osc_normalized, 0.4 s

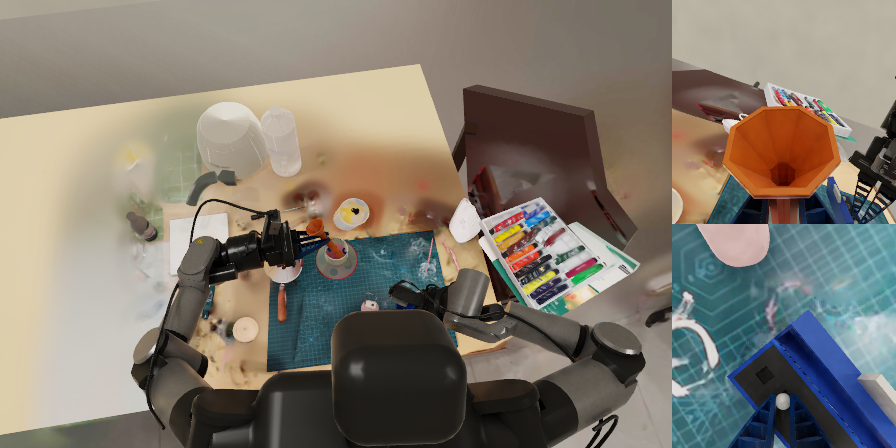R 262 -164 28, 11 24 -96, 91 -42 0, 8. L 424 60 187, 18 -98 6, -93 -15 35, 16. Camera 19 37 1217, 39 -1 -92, -3 -100 -1

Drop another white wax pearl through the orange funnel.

[0.091, 0.120, 0.347, 0.096, -0.053, -0.021, 0.98, 0.000, 0.000, 0.000, 0.000, 0.000, 0.000, 1.00]
